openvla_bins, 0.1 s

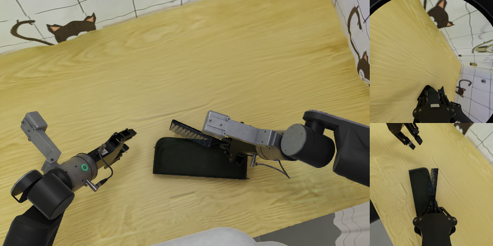R 91 46 1027, -47 3 88, 32 -93 20, 7. L -128 40 1003, 46 -31 83, 48 -70 -53, 37. Camera 1078, 0 -27 -96

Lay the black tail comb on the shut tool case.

126 133 128 127 126 123 0 128 128 128 128 128 128 136
